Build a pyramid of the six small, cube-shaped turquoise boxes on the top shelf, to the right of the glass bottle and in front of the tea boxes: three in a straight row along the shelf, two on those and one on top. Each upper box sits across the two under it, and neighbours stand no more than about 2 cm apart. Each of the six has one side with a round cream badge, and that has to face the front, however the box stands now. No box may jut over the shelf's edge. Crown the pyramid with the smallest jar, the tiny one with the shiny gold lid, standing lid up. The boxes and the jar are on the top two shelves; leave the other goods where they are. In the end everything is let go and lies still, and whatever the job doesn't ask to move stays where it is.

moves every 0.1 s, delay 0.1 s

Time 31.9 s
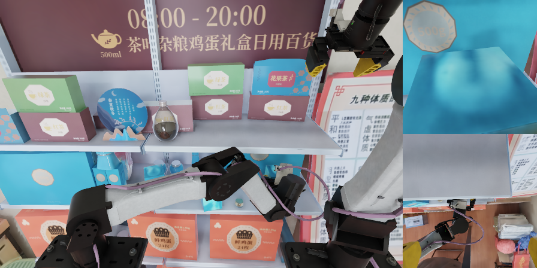C528 R580529376504587549600500492094 L574636409524518595597501476076

L499502499500500501460
L498502500500500501460
L499502499500500501460
L498501500
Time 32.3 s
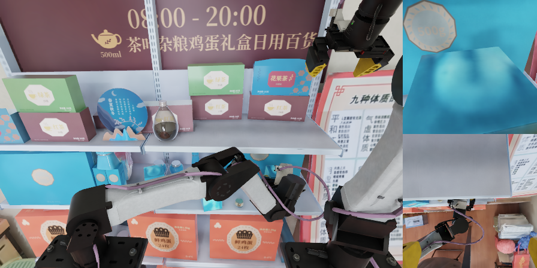C528 R580529376504587549600500492094 L574636409524519595597501476074

L499502499
L498502500
L499502500
L498502500
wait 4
L501486496501500497490
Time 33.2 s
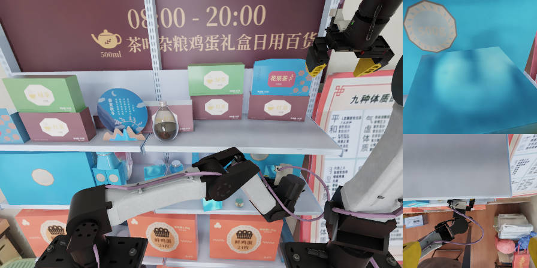C528 R580529376504587549600500492094 L573636409524518595597501475074

L503471492503500494490
L499460476505499493490
L499451460507499491490
L493440444508499490490
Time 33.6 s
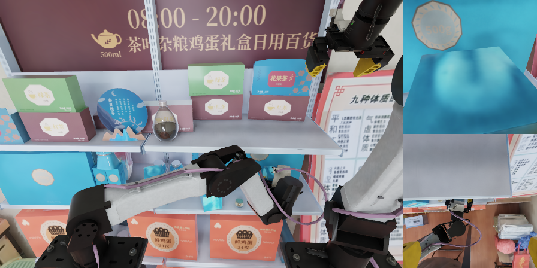C528 R580529376504587549600500492094 L570636405524518596597502476074

L489429436510499488490
L483413442509499487490
L481399452509498485490
L478389467508497484490
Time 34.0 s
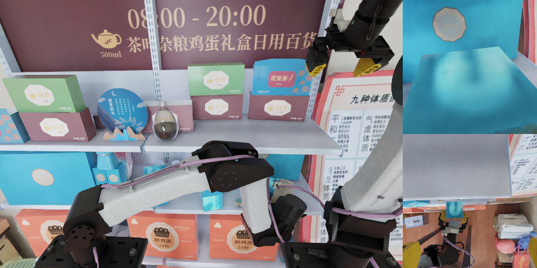C528 R580529376504587549600500492094 L560630382526517595595513471074

L476386476507496484490
L471391485506497486490
L467398490504497490490
L463404502503498491490
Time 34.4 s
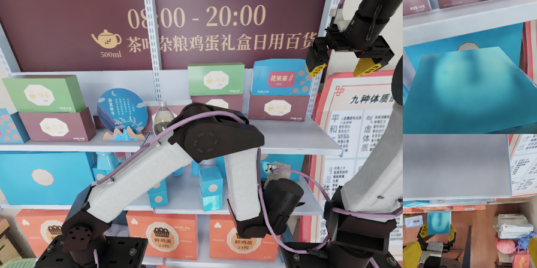C528 R580529376504587549600500492094 L549604374526512596595513472074

L461409511502499493490
L457420527500500494490
L454431540498501496490
L455449554496502497490
